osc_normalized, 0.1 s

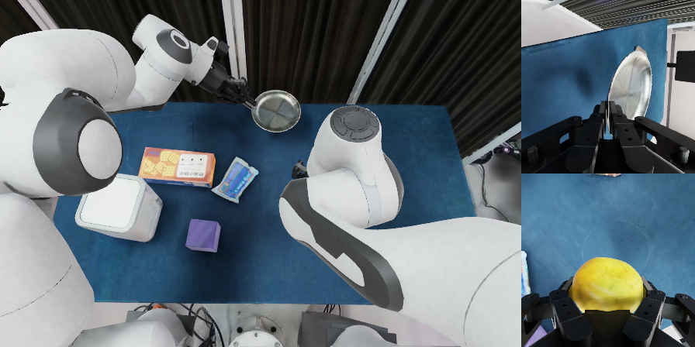R 358 -112 155, 0 0 -100, -51 -86 0, 67. L 627 72 115, -15 -76 -63, -11 -62 78, 4. Camera 123 5 867, 36 3 -93, 8 -100 0

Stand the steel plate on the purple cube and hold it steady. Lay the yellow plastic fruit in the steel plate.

[-0.003, 0.011, 0.004, 0.000, 0.000, 0.000, 0.36, -0.008, 0.007, 0.002, 0.000, 0.002, -0.005, 1.00]
